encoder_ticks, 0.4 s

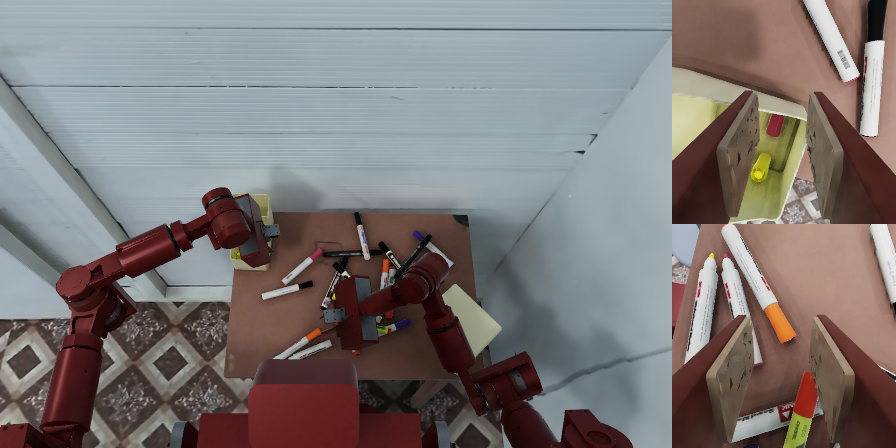R joints 139 -93 -115 -86 48 104 -54, 331 -21 94, -1 56 -83, 99 12 6, 24. L joints 6 85 -9 -69 -76 79 14, 514 126 118, 11 -21 -97, -97 -23 -6, 20. Camera -1 -21 1282, 44 -1 -90, 0 -100 1
3625,994,744,1075,2599,3233,1434,24,2115,3018,1947,1262,1182,2952,2205,20

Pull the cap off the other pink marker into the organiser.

3618,988,744,1018,2522,3232,1531,25,2123,3044,1947,1264,1206,2937,2088,20
